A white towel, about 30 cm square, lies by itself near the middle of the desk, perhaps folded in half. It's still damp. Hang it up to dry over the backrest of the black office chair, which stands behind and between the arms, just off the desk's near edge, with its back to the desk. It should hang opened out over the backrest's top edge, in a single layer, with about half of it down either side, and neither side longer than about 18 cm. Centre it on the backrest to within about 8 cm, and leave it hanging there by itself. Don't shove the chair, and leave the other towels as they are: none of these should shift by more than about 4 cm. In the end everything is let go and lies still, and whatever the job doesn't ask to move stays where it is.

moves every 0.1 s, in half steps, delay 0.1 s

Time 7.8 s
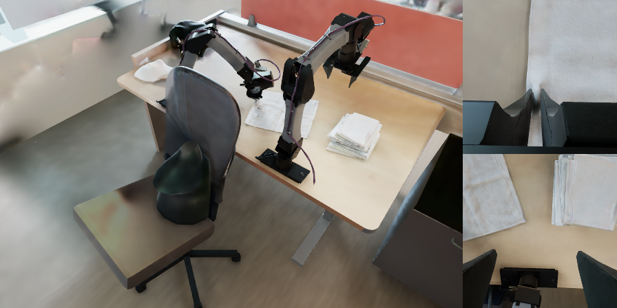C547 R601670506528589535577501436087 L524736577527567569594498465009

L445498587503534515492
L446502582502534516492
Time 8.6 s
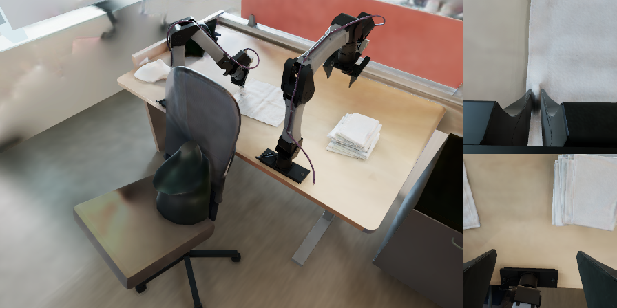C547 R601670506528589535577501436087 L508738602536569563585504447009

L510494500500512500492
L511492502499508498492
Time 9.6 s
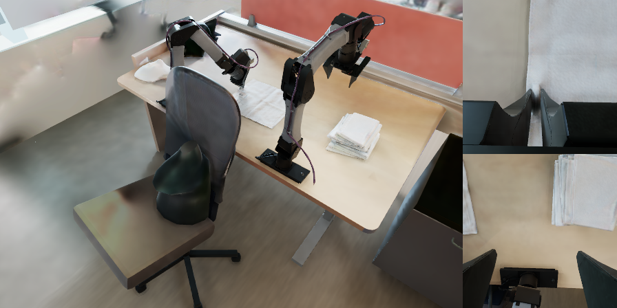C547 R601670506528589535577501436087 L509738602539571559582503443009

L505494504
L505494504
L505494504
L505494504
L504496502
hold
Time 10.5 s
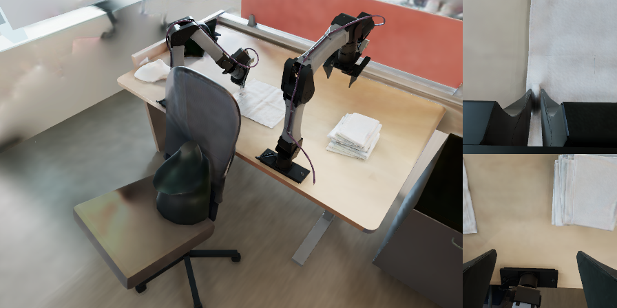C547 R601670506528589535577501436087 L509738602539570559582503443009

R480530534508472504460 L500500500503498500532
R458550558516448508471 L497486492501498502523
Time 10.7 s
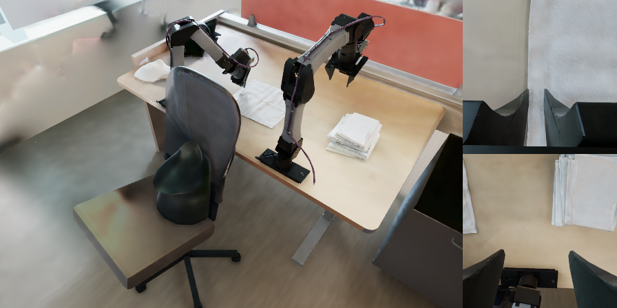C547 R602673508526590536579502438048 L510737603540570560582502443039

R433558574524428509492 L495472486
R411562578530416510495 L489452471498508504500
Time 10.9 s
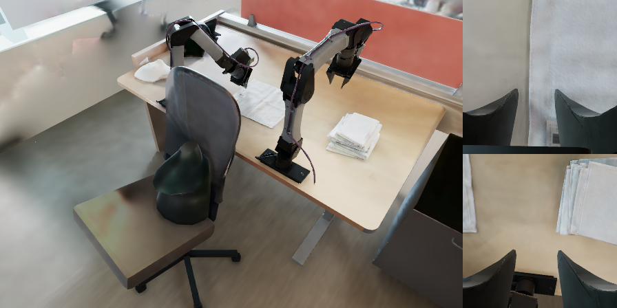C547 R599680513517589542587506451041 L508736602538571560582504443040

R401560575534412510500 L488438457495520504500
R391560568540412510500 L485458442490542507500
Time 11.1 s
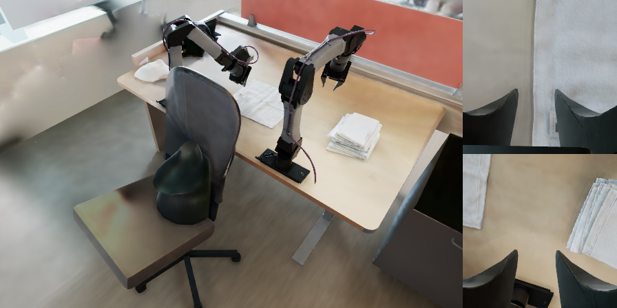C547 R593687519505586550595511471040 L506731600537572558581505441040

R385558560544412510500 L486484433485562513500
R375556547547414510500 L481514427483578517500
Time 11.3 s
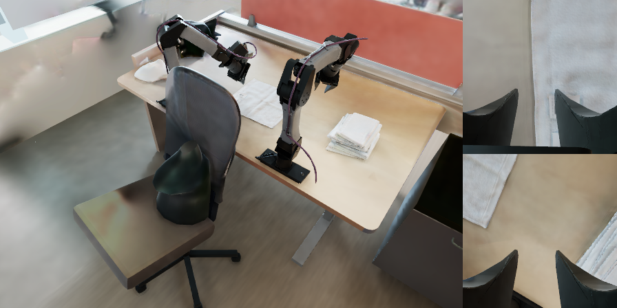C547 R585694524491582557599516493040 L506727597544573552574504432040

R371552540550414511500 L475530422481588519500
R366550527553416511500 L465536419481590514500
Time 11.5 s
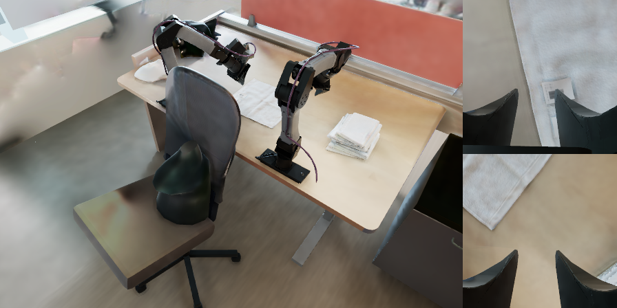C547 R576701527477575562597517515040 L506726592551576540559503419040

R363548516557416513500 L460540415482594513500
R358548500559420513500 L464534410484596505500
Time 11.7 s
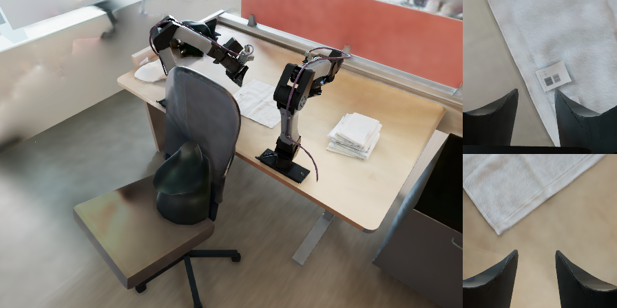C547 R567707529462567564592517536040 L504727588556579527542501409040

R355544492563422515500 L467528408483596497500
R359546480560430518500 L465518404485596489500
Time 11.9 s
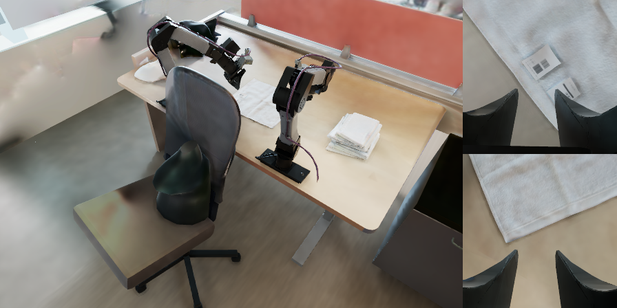C547 R556714529448557564582512556040 L503728583561579512521498402040

R364548473556436519500 L465514402486598481500
R389550477539454516500 L465506399487596472500
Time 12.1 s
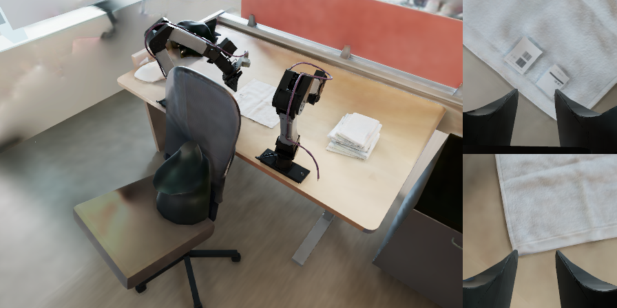C547 R546720527437546562571504570040 L502728578565576496499496400040

R411548483525470514500 L467500398487594465500
R436538487509484513500 L465500392488590457500
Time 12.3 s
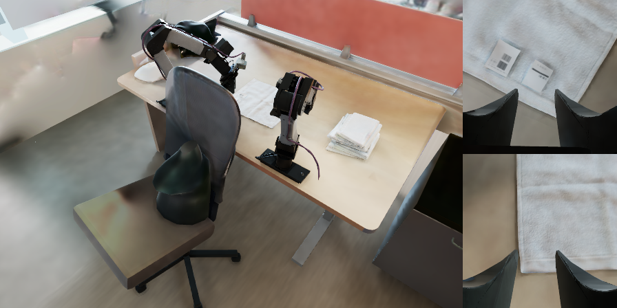C547 R540724528431539561564494577040 L501727572568570481478495403040

R450536482495494516500 L466500389486586451500
R467520485491498514500 L466520403488564464500
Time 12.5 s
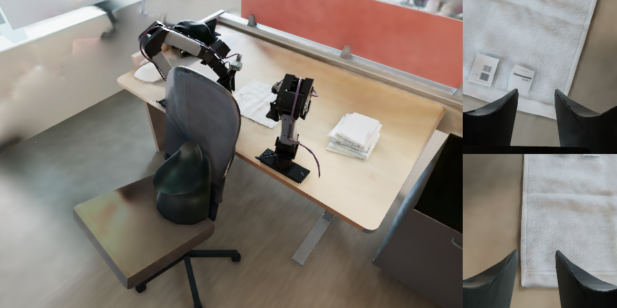C547 R536728527429536560562493578040 L500726565571562466458498409040

R478508487489498513500 L472536421488542477500
R486500491493498510500 L476534443488524491500
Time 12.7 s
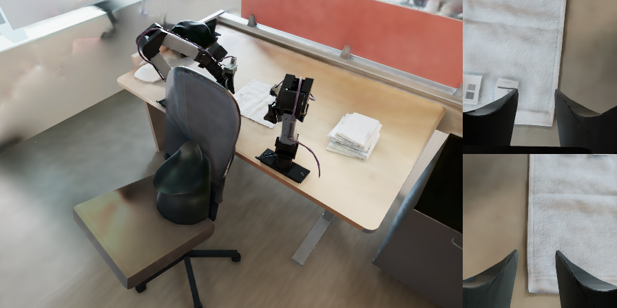C547 R535729526428536559562497578040 L499726561573554458448503414040

R488500494496498508500 L475528459487516502500
R489498495498498507500 L481518467490512503500
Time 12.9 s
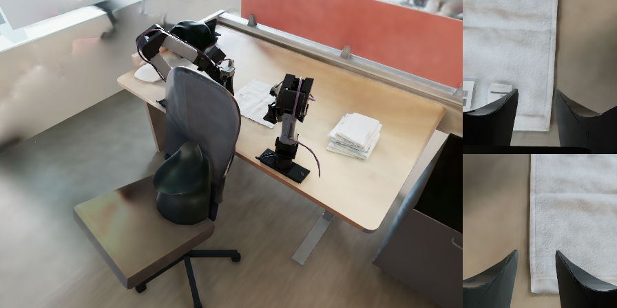C547 R535729526428536559563497578040 L499728559572553456447503416040

R490498493498496507500 L483518470490510503500
R491498494496496505500 L482518471489510505500
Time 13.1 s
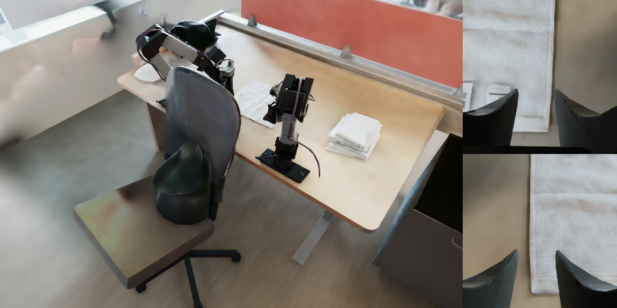C547 R534729526428536559563498578040 L499727559572553456446503416040

R492498496 L480520470489510505500
R496498498 L484516475492508506500
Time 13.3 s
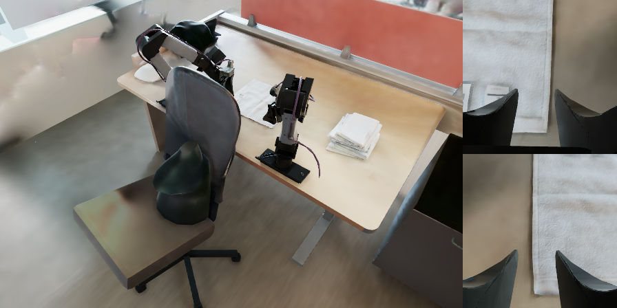C547 R533729525427535558562500578040 L498728558571552453444502417040

L488514484494504505500
L494508492
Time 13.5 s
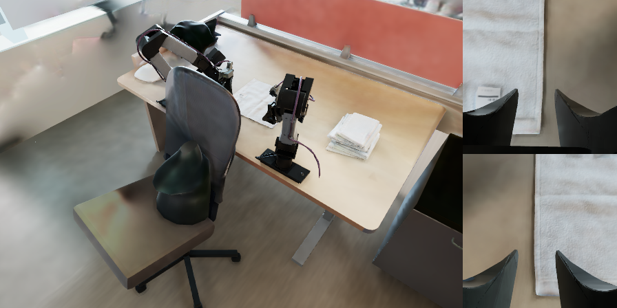C547 R533729525426535558562501579040 L497729556570552451443500418040

L496506495
R502498503
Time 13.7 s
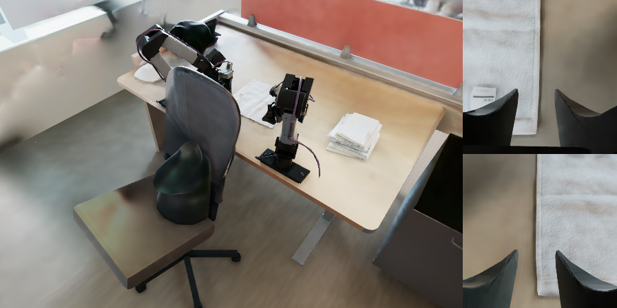C547 R533729525426535557561501579040 L497729555570552450443499418040

R502498503
R502498503
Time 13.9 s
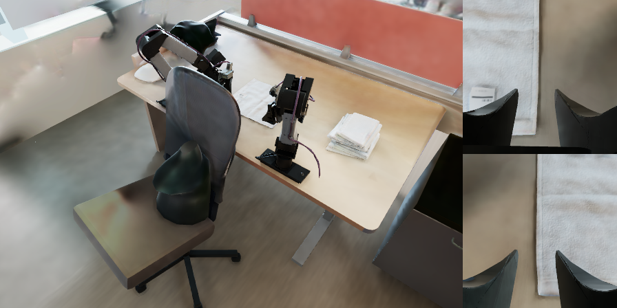C547 R533729525426535557561501579040 L496730555569552450442498418040

R501496504
R501496504
R502496503
R502496503
R501496504
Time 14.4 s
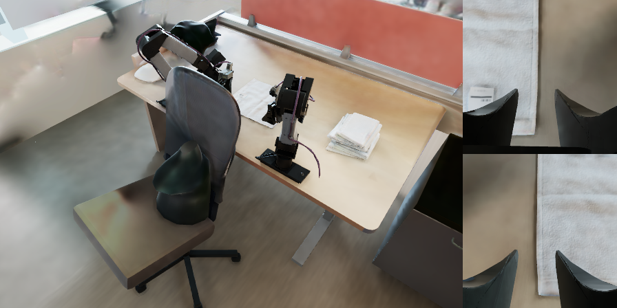C547 R533729525426535557561502579040 L496730555569552450443498418040

R502496506
R502496506
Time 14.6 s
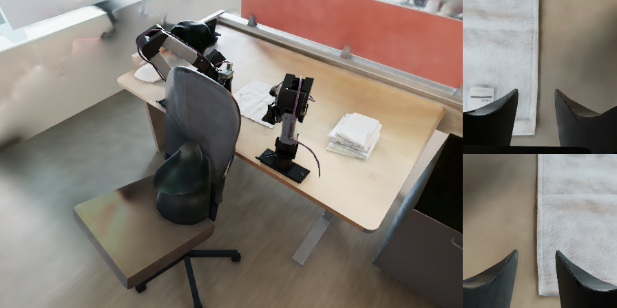C547 R533729525426535557561502579040 L496730555569552450443498418040

R502496503
R501498502
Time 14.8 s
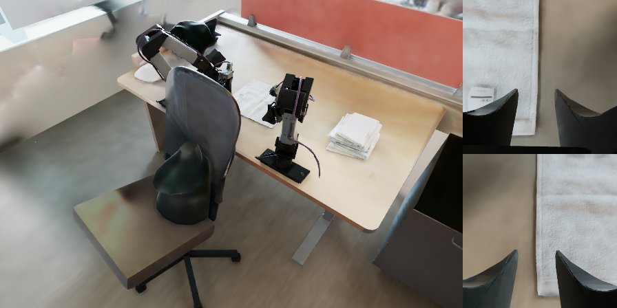C547 R533729525426535557561501579040 L496730555569552450443498418040

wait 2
R500510503502502499500 L500512503
R501522504504502499500 L499522506
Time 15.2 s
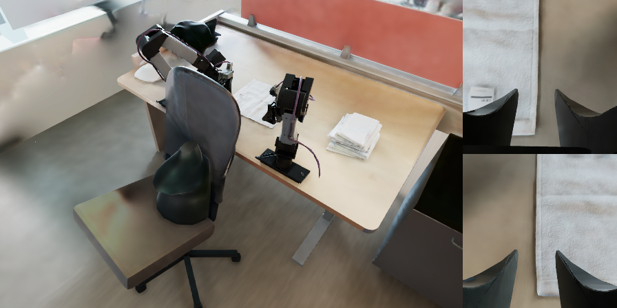C547 R533728526426534558561499579040 L497730555570552450443499418040

R498546497 L496540508
R493572483486502505500 L495550511
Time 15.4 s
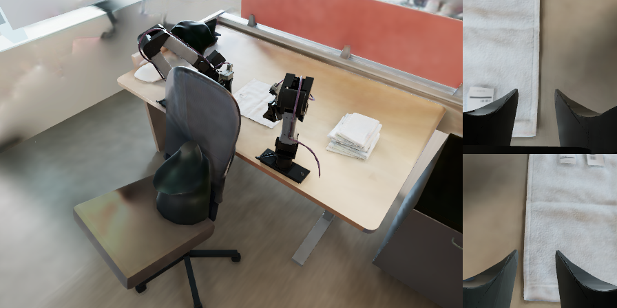C547 R534728529427532560561492579040 L497733555569552450443498418040

R488570477482502506500 L496546508
R488558477484502505500 L496534508
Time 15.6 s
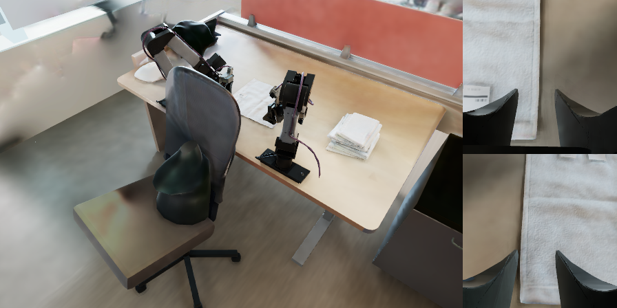C547 R534733529426532560561493579040 L496738556569553450443497418040

R492540479486502505500 L498514507
R493532478486504505500 L499504506
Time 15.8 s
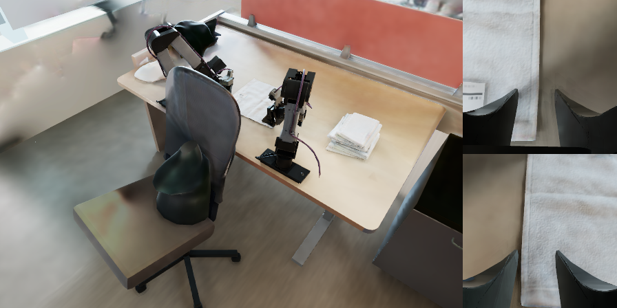C547 R533735529426532559561494579040 L496739556569553450442497418040

R495524476488504504500 L499502506
R495522476488504504500 L499502506
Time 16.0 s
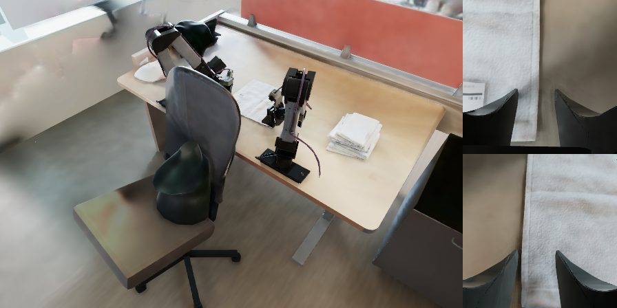C547 R533736529426532559561494579040 L496739556569552450442498418040

R496522478488502504500 L498502507
R495520479488502504500 L498502507
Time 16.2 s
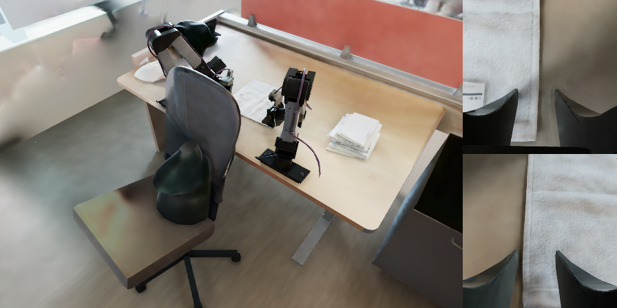C547 R533736528426533559561495579040 L496739556569552450442498418040

R498516484490502503500 L498502504
R499512488493502500500
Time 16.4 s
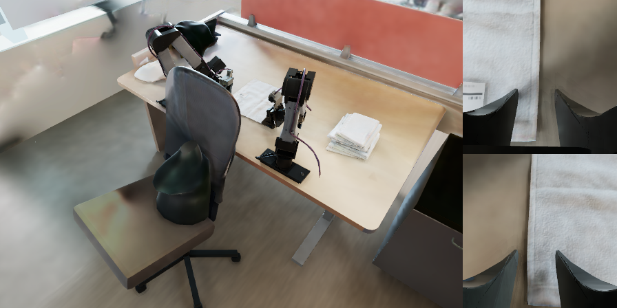C547 R533737527426533559561497579040 L496739556569552450442498418040

R500508493
R500504497
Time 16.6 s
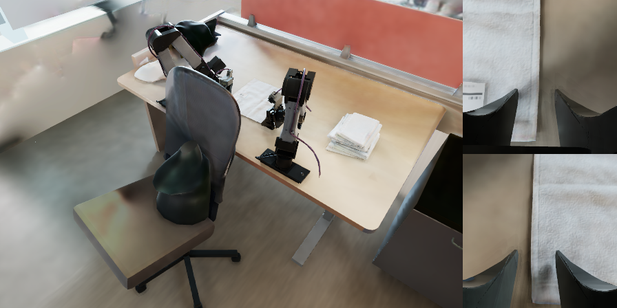C547 R533738527426534558562498579040 L496739556569552450442498419040

hold
hold
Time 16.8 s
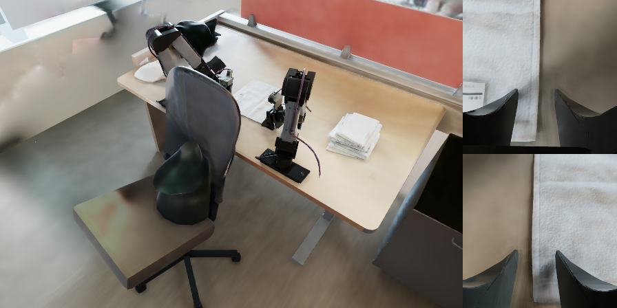C547 R533738526427535558562499579040 L496739556569552450442498419040

hold
R500502500
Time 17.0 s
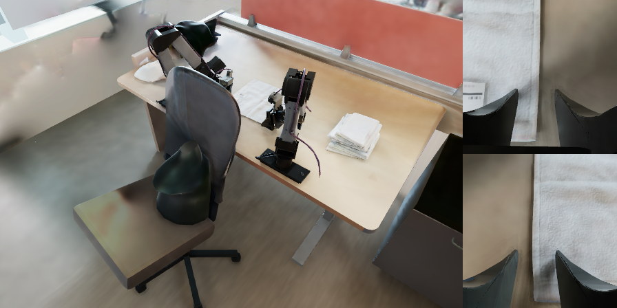C547 R533738526427535558562499579040 L496739556569552450442498418040

R500504500
R500502500
hold
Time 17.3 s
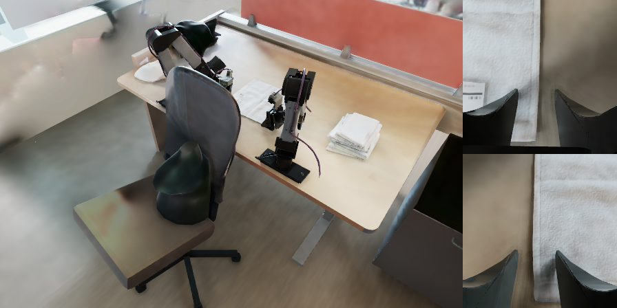C547 R533739526427535558562499579040 L496739556569552450442498418040

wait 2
R500504503
R500508503
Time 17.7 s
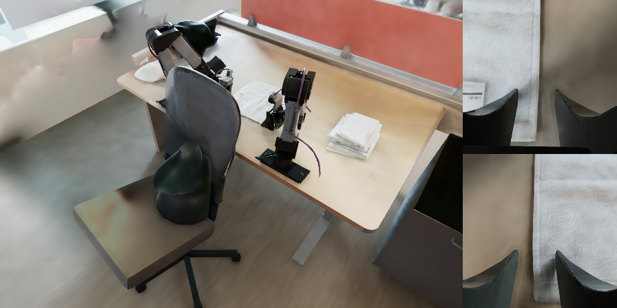C547 R533739526427535558562499579040 L496739556569552450442498418040

R500508500
R499506496
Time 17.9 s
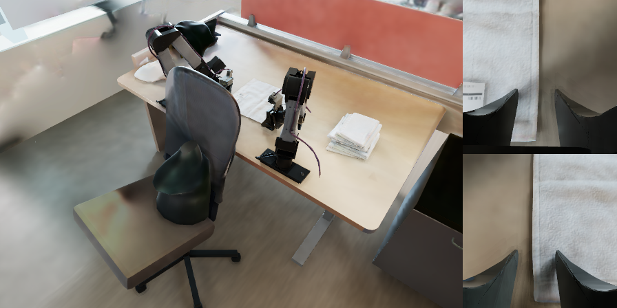C547 R533739527427534559562498579040 L496739556569552450442498418040

R499506496
R499506496
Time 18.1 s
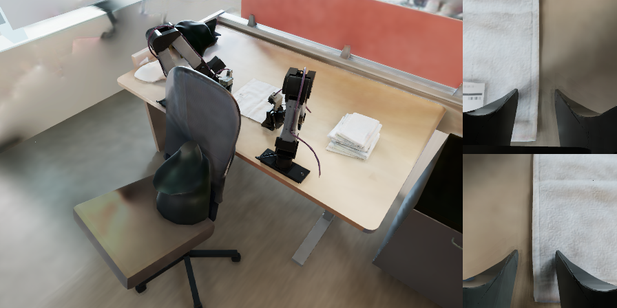C547 R533739527426534559562498579040 L496740556569552450442498418040

R499506496
R499504496
R499504496
R499504496
R499504496
R499504496
R498504497
R499504498
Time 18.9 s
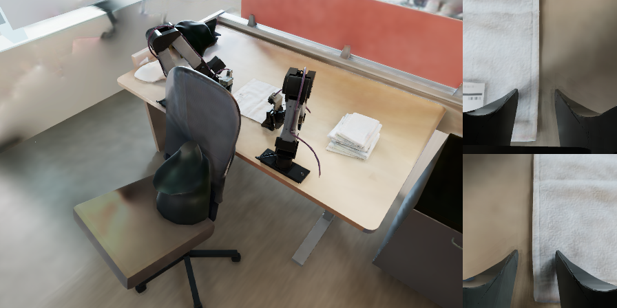C547 R533739527426534559562498579040 L496740556569552450442498418040

R499504498
hold
